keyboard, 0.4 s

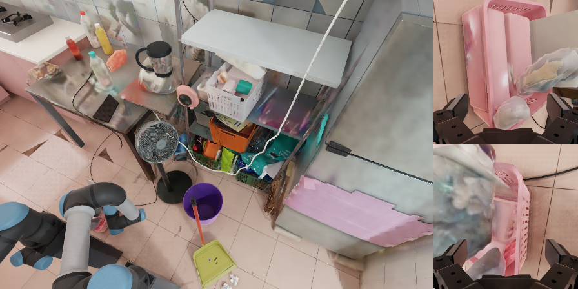R -762 1520 522, -45 85 29, 82 52 -24, 85. L -1037 1538 379, 22 68 70, 36 -73 58, 85. Camera 1789, 0 81 58, 100 0 0

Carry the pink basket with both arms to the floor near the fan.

R> r3 s1 L> r3
